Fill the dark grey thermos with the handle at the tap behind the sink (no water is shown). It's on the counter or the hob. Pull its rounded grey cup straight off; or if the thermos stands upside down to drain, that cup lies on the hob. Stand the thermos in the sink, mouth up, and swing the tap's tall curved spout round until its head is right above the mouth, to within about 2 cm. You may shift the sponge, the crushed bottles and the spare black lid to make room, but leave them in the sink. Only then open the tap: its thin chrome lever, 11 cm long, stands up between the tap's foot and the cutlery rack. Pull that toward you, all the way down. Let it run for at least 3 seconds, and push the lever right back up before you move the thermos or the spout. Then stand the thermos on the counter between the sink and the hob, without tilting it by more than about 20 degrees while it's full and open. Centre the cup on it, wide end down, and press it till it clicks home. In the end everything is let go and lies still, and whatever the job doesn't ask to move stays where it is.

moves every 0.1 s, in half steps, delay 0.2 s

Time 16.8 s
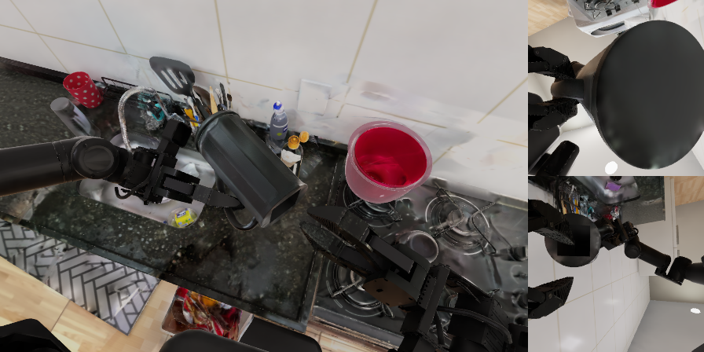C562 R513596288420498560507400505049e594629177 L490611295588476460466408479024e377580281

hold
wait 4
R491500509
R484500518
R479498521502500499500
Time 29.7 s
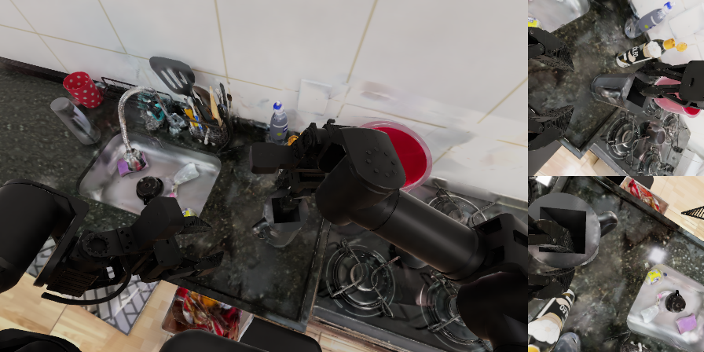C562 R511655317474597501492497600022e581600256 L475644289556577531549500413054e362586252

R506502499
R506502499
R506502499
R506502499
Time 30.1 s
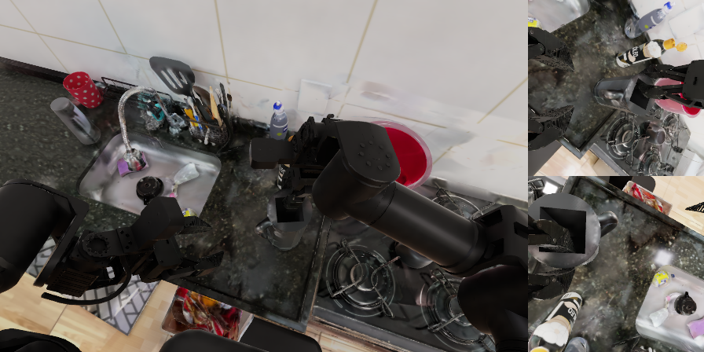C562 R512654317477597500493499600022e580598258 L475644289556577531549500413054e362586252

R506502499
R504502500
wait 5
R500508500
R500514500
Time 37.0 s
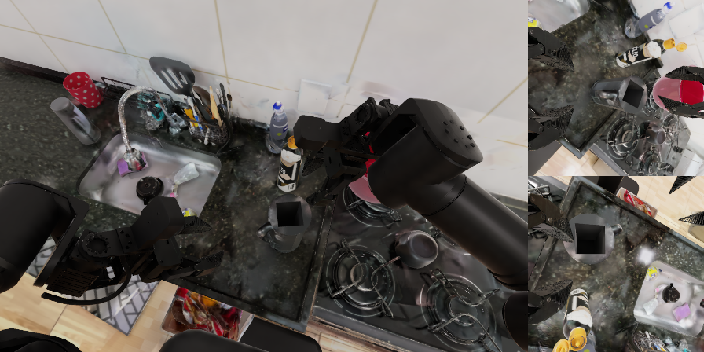C562 R530642320456590501500499600059e595594245 L475644289556577532549500413054e362586252

R720434482520528526500e578498357
R719424465525528517500e563484357
R702418452528524509500e547472367
R669420448525520502500e532466387
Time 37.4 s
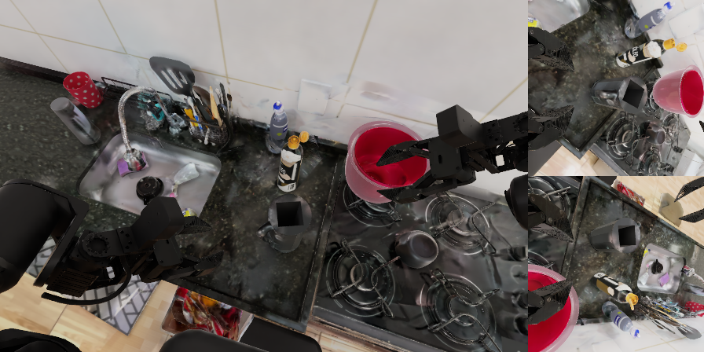C562 R570628317441578522518486597059e610594221 L475644289556577532549500413054e362586252

R628434453519514498500e519468415
R576458468512508497500e510478449
R533486485505504498500e503492477
R506498495
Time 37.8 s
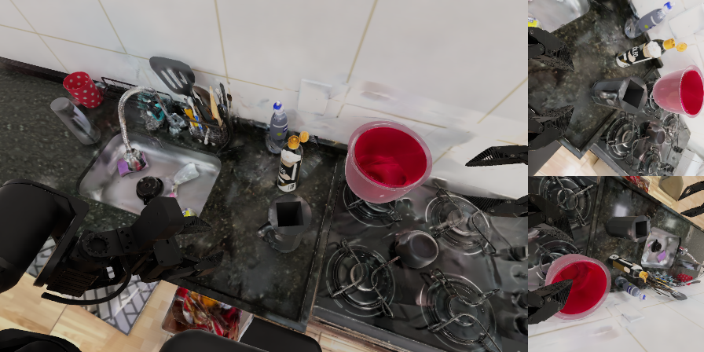C562 R596614309444573539527472592059e616590203 L475644289556577532549500413054e362586252

hold
hold
hold
L508508503
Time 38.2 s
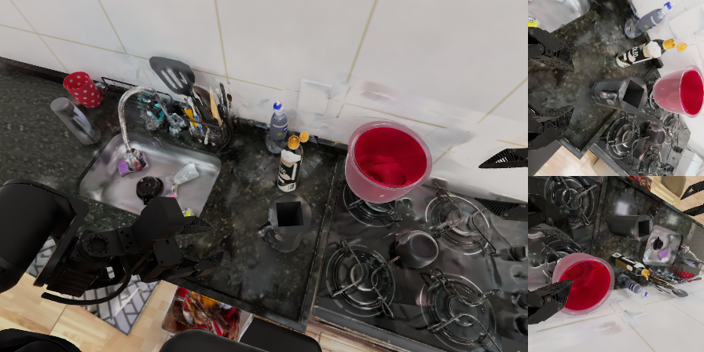C562 R596614308444573539528472592059e616589201 L475644289556577532549500413054e362586253

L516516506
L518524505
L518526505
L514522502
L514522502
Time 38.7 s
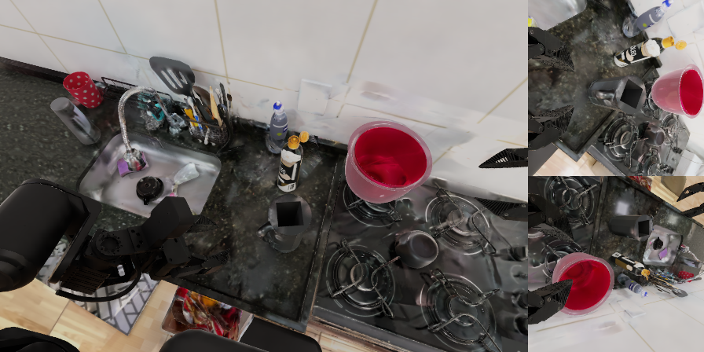C562 R596614308444573539527472592059e616589201 L479647291556576532549501413054e364584258

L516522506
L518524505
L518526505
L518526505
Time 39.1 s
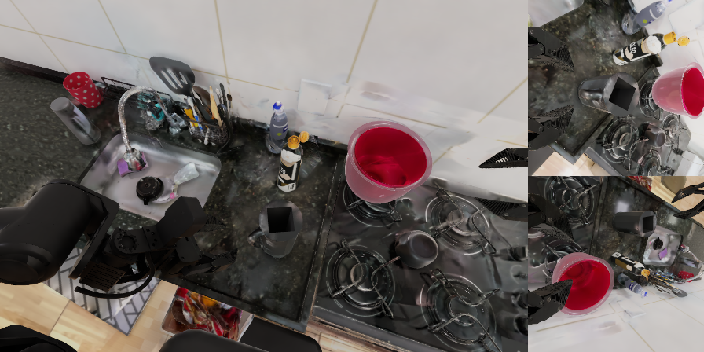C562 R596614308444573539527472592059e616589201 L482650292556576532549500413054e366583264

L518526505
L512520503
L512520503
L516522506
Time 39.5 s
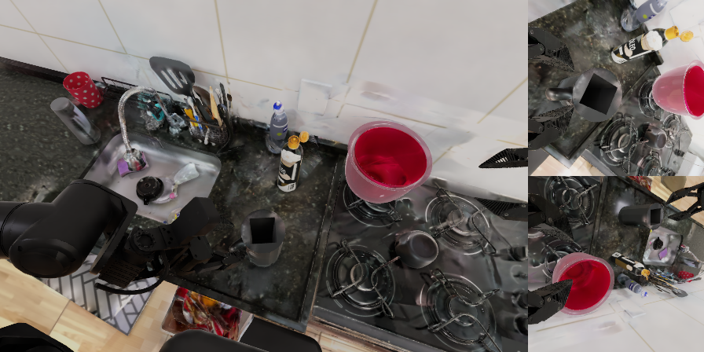C562 R596614308444573539527472592059e616589201 L486654293556577532549500413054e370581271

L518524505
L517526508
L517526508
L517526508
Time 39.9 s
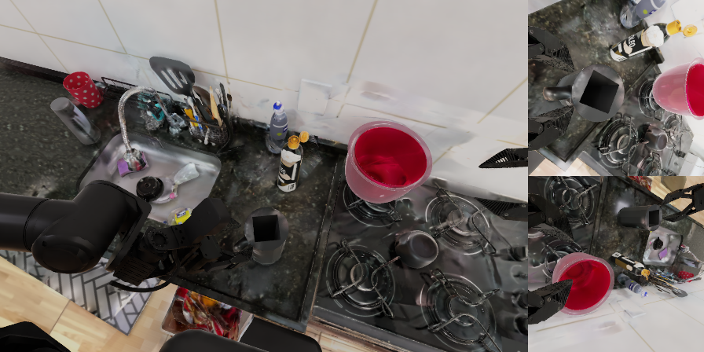C562 R596614308444573539527471592059e616589201 L490657294556576532549500413055e374581276

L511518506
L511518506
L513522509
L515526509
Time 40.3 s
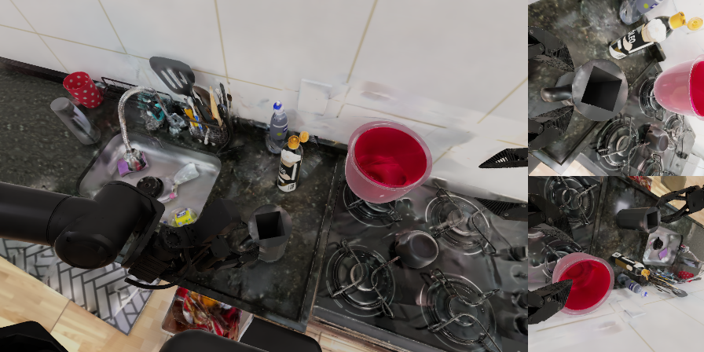C562 R596614308444573539527471592059e616589201 L493661296556577531549500413055e379581283

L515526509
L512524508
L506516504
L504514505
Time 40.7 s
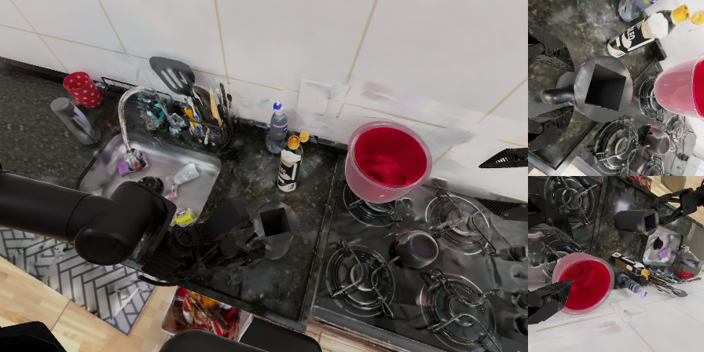C562 R596614308444573539527471592059e616589201 L497665297556577532549500413055e382582287

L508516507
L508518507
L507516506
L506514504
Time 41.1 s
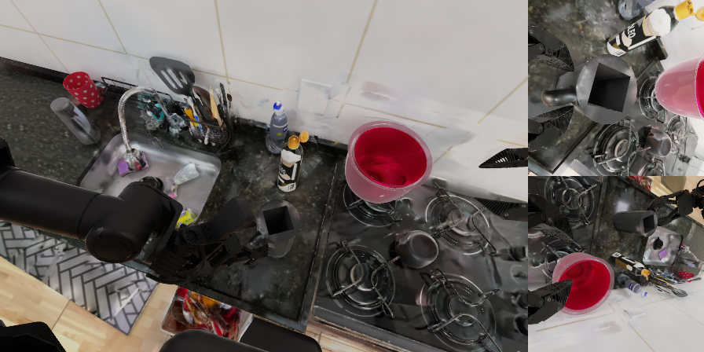C562 R596614308444573539527471592059e616589201 L498668299556577532549500413055e385582289

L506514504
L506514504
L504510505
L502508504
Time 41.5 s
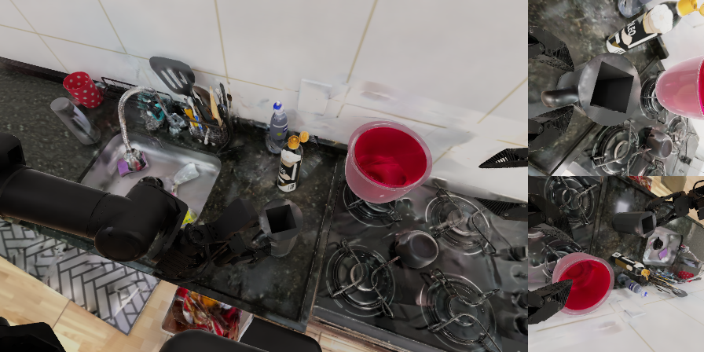C562 R596614308444573539527471592059e616589201 L500670299556577531549500413055e387583290

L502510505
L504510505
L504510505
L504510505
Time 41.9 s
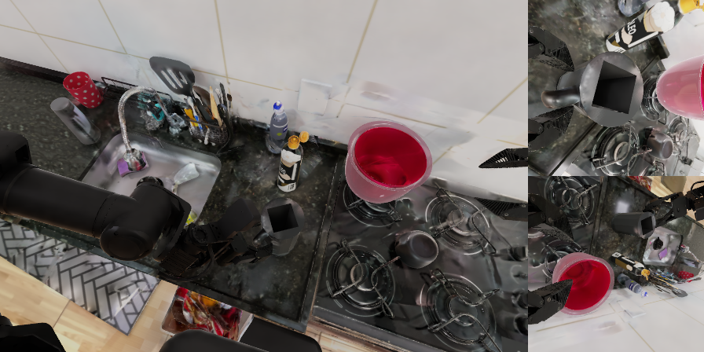C562 R596614308444573539527471592059e616589201 L501671300556577531549500413055e389584292

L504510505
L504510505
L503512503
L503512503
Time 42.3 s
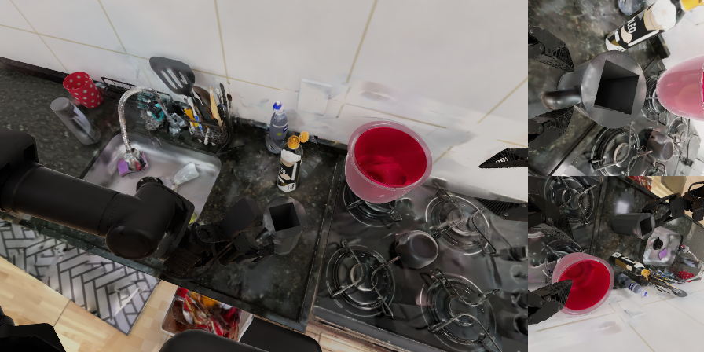C562 R596614308444573539527471592059e616589201 L502673300556577531549500413055e390584293

L503510503
L502506504
L501504502
hold
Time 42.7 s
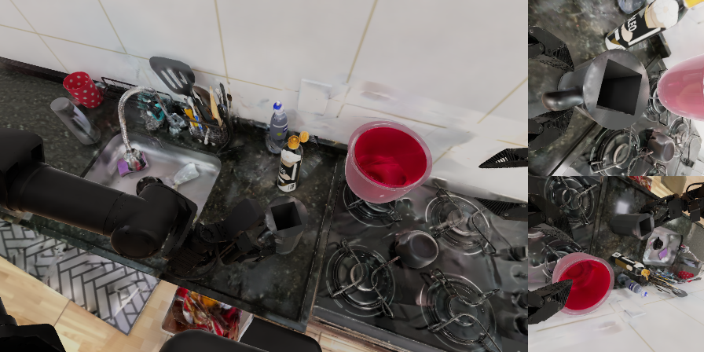C562 R596614308444573539527471592059e616589201 L503674301556577531549500413055e391585293

hold
L498502501500500500460
L498502501500500500460
L498502501500500500460
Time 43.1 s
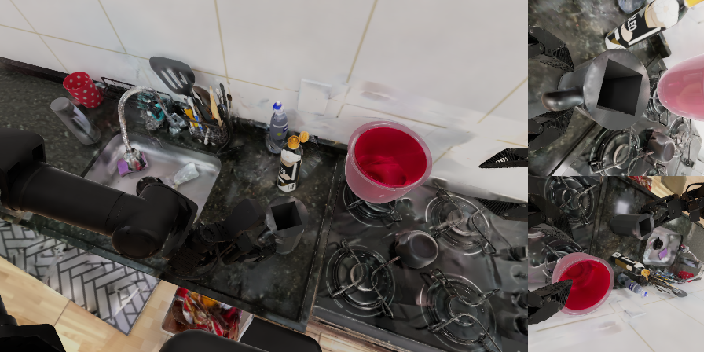C562 R596614308444573539527471592059e616589201 L503674301556577531549500413048e391585294

L498502501500500500471
L496500502500500500476
L496500502500500500476
L498500501500500500476
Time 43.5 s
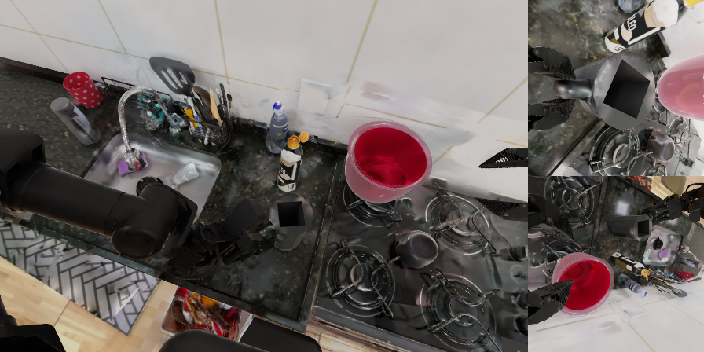C562 R596614308444573539527471592059e616589201 L503674301556577531549499413024e391585293

hold
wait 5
L500488500
L500476500
L503466501
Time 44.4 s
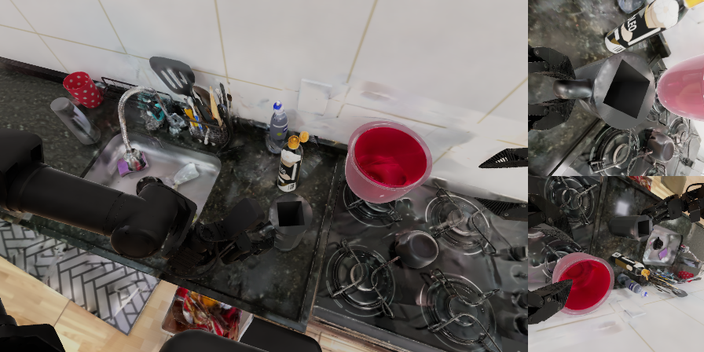C562 R596614308444573539527471592059e616589201 L502674301556577531549500413024e391584293

L511464504
L511462504
L510462502
L509458505
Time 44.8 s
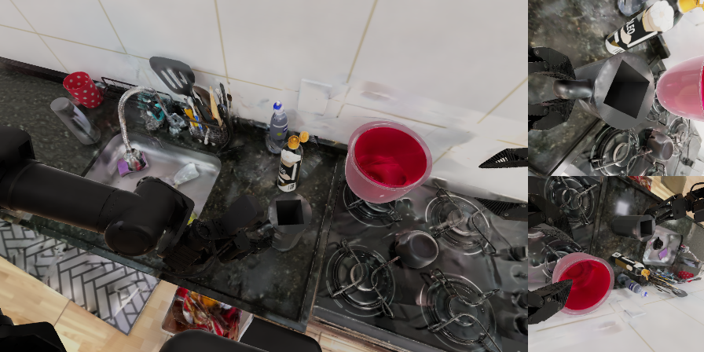C562 R596614308444573539527471592059e616589201 L501670301555578531549500413024e390583292

L509468505
L509480505
L507488501
L507490501
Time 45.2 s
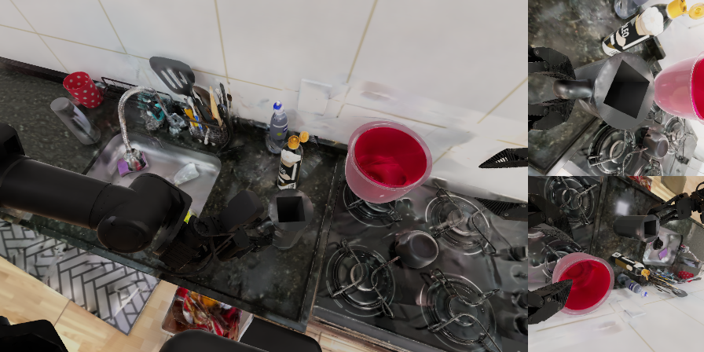C562 R596614308444573539527471592059e616589201 L502666301555577531549500413024e389580292

L509490500
L509490500
L507492501
L504496500
L503498501
hold
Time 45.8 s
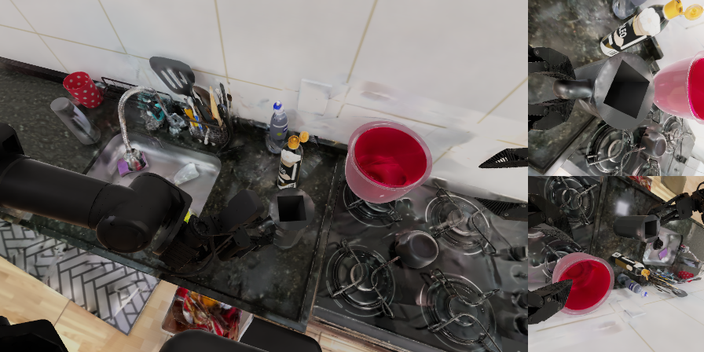C562 R596614308444573539527471592059e616589201 L502665301556577531549500413024e388580292

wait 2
L488498503
L477498504
L468500506500502500490
L468502501
L469502505
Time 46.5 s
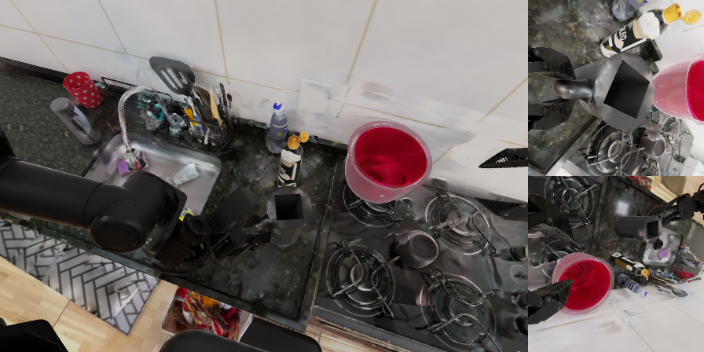C562 R596614308444573539527471592059e616589201 L500664301557576531548499412024e386580289

L470502502500502500490
L469502503
L467502504500502500490
L469500503
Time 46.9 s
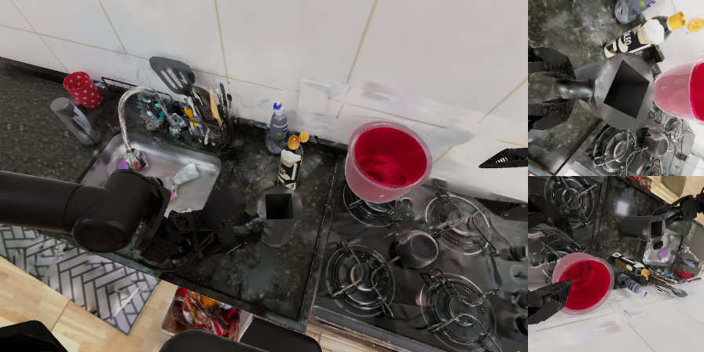C562 R596614308444573539527471592059e616589201 L494664302558576530547499412024e379581282

L468502501498502501490
L469502503
L467500504500502500490
L471500504
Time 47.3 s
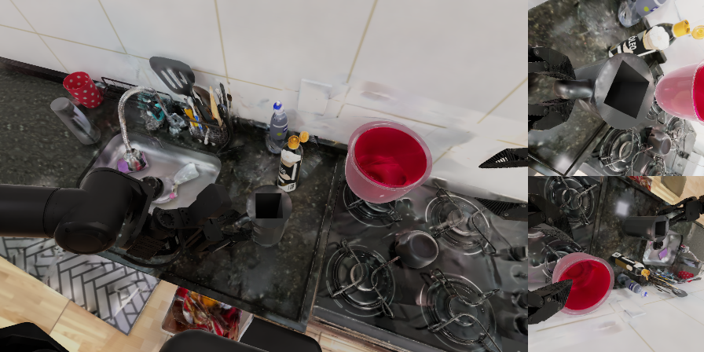C562 R596614308444573539527471592059e616589201 L488664303558576528545499411024e373582275

L472502502
L470502502500502500490
L468502501
L469500503498502501490
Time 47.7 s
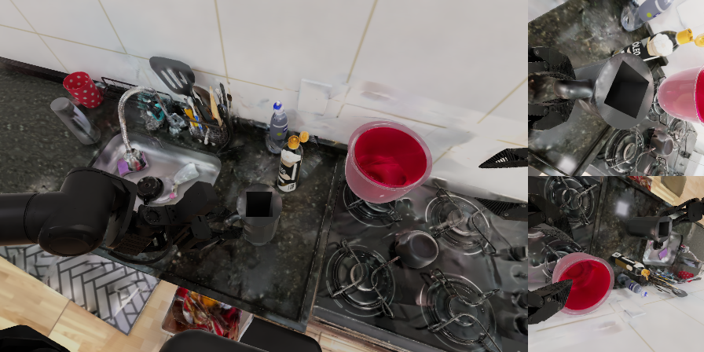C562 R596614308444573539527471592059e616589201 L482664304559576527543499410024e368583268

L470500502
L470498507499500498490
L469500505499500498490
L471500504
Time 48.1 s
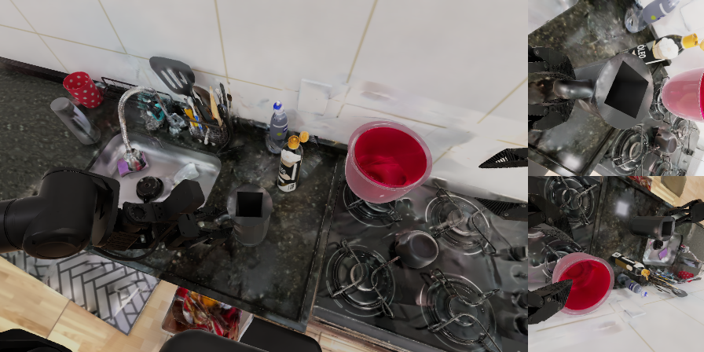C562 R596614308444573539527471592059e616589201 L477664304560576526542498409024e365585262

L473500503500502500490
L470498502
L469500503
L470500502499500498490
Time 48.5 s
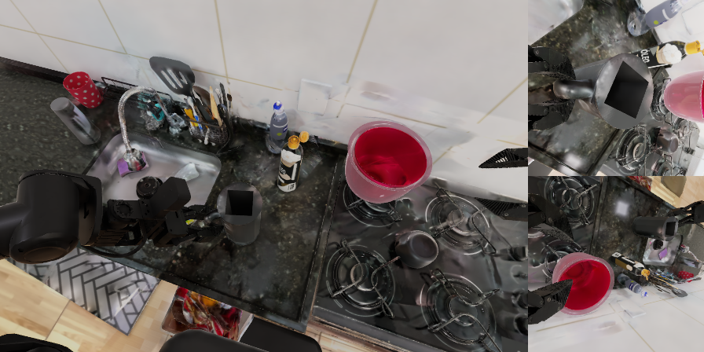C562 R596614308444573539527471592059e616589201 L470664305560576525540498408024e362587253

L470502502
L468502501500502500490
L467502504
L470502502
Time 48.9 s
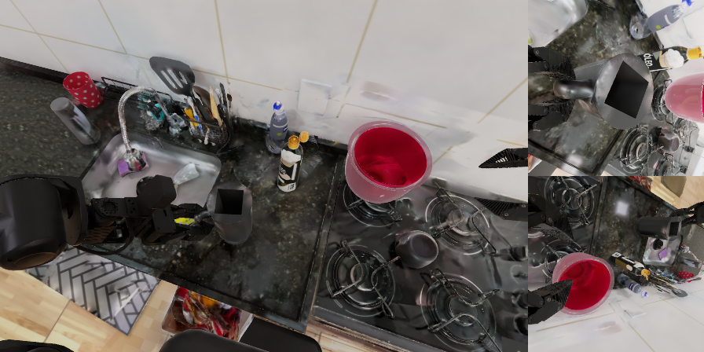C562 R596614308444573539527471592059e616589201 L465663306561575524538498408024e360589245

L472504502
L470504502
L469502503497500499490
L469500503
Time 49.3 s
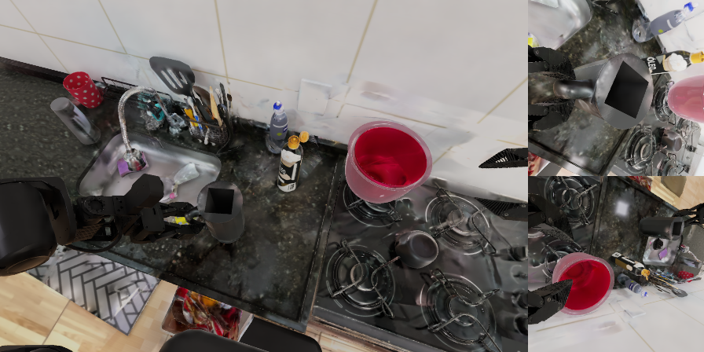C562 R596614308444573539527471592059e616589201 L459663307561575524538498408024e360590239

L467502504
L469502503
L469502503
L472502502
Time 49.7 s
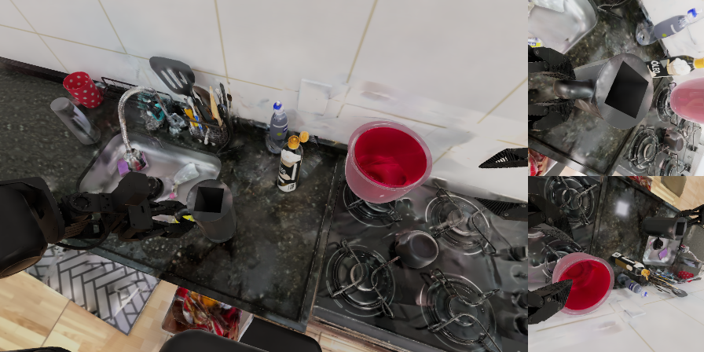C562 R596614308444573539527471592059e616589201 L453663307562575523537498407024e359590234

L472504502
L470502501497498499490
L468502501
L467502504499496498490
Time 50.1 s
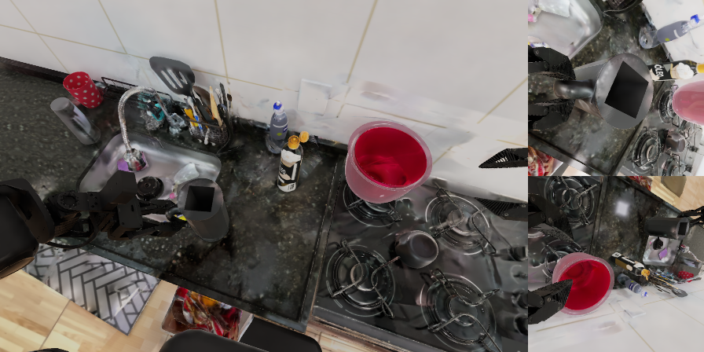C562 R596614308444573539527471592059e616589201 L448663308562575523538497407024e359590229

L469502503
L468504501
L470502501498496501490
L472502502
